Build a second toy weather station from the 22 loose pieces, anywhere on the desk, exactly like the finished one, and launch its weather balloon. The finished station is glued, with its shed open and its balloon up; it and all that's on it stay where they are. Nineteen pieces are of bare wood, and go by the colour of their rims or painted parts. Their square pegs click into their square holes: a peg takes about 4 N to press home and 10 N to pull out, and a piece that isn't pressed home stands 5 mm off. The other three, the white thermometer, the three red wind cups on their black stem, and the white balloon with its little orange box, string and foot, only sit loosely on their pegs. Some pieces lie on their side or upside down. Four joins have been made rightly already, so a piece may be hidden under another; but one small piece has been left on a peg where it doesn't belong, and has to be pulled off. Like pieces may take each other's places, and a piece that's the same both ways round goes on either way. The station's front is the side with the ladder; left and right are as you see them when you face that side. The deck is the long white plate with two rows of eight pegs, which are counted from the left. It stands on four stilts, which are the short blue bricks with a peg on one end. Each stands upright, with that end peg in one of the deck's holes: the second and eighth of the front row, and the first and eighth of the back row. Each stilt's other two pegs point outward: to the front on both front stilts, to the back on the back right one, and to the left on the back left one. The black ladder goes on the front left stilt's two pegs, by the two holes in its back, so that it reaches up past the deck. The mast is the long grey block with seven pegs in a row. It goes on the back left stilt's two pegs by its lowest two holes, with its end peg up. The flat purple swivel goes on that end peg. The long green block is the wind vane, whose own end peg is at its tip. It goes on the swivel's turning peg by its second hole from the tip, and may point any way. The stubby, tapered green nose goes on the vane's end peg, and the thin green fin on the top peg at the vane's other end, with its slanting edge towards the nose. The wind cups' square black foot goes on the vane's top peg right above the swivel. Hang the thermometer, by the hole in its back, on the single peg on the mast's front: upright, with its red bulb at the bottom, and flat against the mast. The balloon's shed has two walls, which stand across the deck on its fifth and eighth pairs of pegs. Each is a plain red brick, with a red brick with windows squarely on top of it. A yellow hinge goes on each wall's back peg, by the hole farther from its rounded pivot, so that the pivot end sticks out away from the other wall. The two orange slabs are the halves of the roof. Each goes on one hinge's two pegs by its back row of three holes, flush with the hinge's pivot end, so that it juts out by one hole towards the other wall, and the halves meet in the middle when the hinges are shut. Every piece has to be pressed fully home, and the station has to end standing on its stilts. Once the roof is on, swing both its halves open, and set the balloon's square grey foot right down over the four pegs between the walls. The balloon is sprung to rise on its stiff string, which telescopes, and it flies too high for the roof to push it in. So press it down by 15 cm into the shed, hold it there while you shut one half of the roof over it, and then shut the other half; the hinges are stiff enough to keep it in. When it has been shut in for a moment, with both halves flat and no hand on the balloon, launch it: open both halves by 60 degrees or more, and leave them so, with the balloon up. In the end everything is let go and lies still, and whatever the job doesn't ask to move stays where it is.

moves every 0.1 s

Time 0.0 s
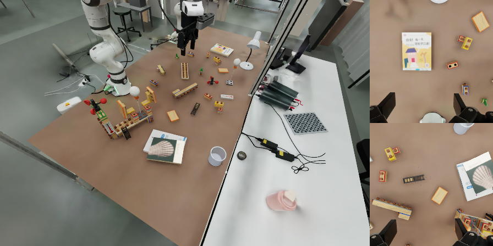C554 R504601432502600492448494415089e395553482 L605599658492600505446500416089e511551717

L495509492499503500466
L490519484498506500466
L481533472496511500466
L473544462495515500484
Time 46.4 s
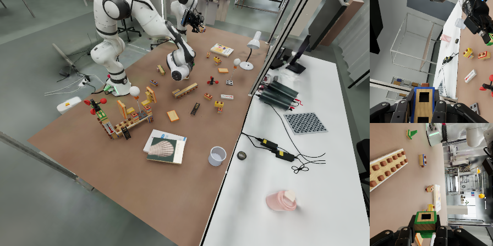C554 R520670531532531590513405528032e416561480 L538624577546515413467594498032e503550729

R463483551469489480490 L530461556
R463484547470487480490 L523468547
R464486544471486480490 L518475538
R465492540472485481490 L509486526
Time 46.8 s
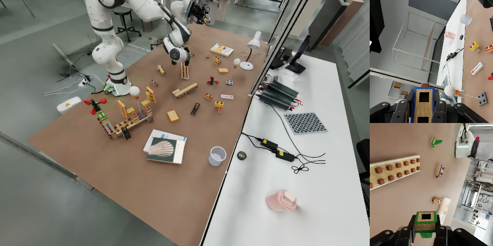C554 R512667548528551582487418555032e404555491 L547613590546514413467594498032e503553746

R466498537472483482490 L503494516
R466507533473481483490 L499500509e509505513
R467514530473480484490 L498503505e510504509
R467521527474478485490 L497502504
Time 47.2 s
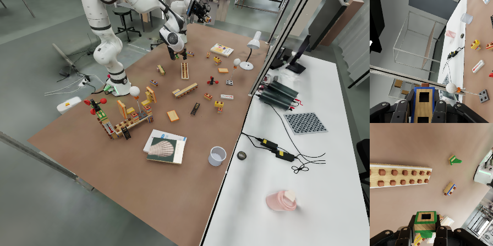C554 R504669560523568570461440570032e397553497 L548612592547515413467594498032e504554749

R467526525474477485490 L496501503
R468531524475476487490 L495500503
R469535523475475488490 L495499503
R471540523476474490490 L495499503
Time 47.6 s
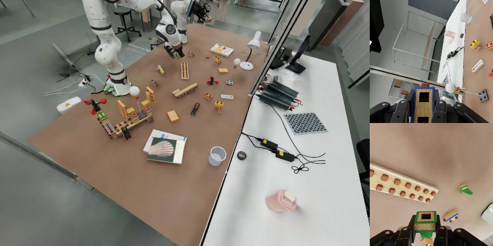C554 R495677569518582555435468569032e397554501 L548613592547515413467594498032e504554750

R472542524477473492490 L495499503
R473543524478473494490 L495499503e513505510
R473543525479474495490 L495499503e514505510
R474543525480473496490 L495499503
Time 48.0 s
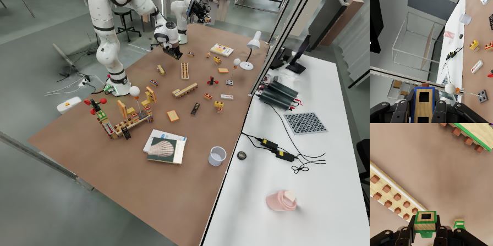C554 R486690577510592538414489550032e404556504 L548613592546515412467594499032e506554750

R475542525480473497490 L496498504
R477539524481474498490 L497498504
R480537524483474499490 L498498503
R483536520485478501490 L498499503
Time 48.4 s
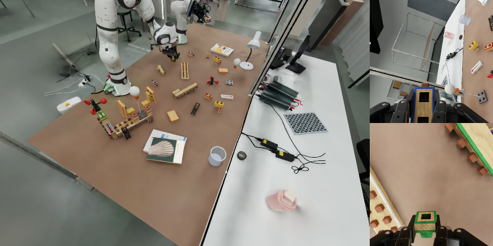C554 R477701585504597522403499523032e411561511 L547613592545515412467594499032e507555751

R487536516487481502490 L498499503
R494536508491489502490 L498499503e511504508
R499536502494495502490 L498498503e512505508
R502528498496499501490 L498498503
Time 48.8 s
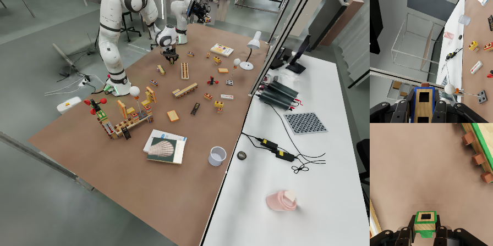C554 R474711589500599514400499509032e417566516 L547613592545515412467594499032e508555751

R504520496 L498498503
R504512497 L498498504
R503507497 L498498503
R502503497 L498498503
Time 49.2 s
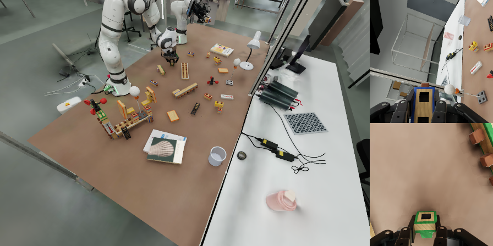C554 R475715589500599514400499508032e420568518 L547613592545515412467594499032e509555751

R502502497 L499498503
R501502497 L499498503
R502502496 L499498503
R502503496 L499498503
R502503496 L499498503
R501503496 L498498503
R501502497 L499499503
R501502497 L499499502
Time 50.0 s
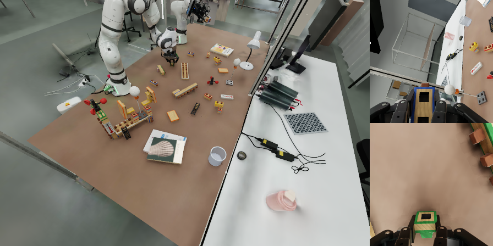C554 R475715589500599514400499508032e420568518 L547612593545515412466594498032e509556752

R501502497
R502502496
R502502496
R501502496
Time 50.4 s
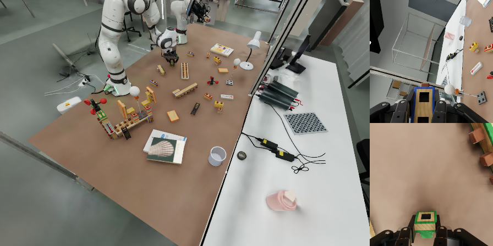C554 R475715589500599513400499508032e420568518 L547612593545515412465594498032e509556753

R501502496
R501502496
R500501498
R499499499500500500490
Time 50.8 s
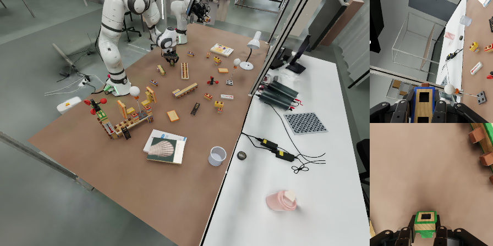C554 R475715590500599513400499509032e419568519 L547612593545515412465594498032e510556753

R499499499500500500514
R499499499500500500514
R499499499500500500514
R499499499500500500508
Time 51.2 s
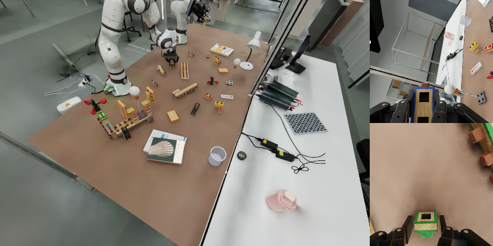C554 R475715590500599513400499509045e419568518 L547612593545515412465594498032e510556753

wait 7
R499489497
R499478496
R502467490499499500500
R505459484
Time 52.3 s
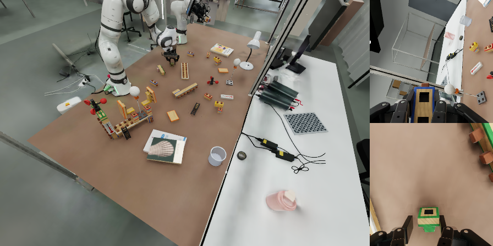C554 R476711589501599513400500509045e418566517 L547612593545515412465594498032e510556753

R517456469497498501540
R528457457496496502540
R539464445495495502539
R547471439494495502527
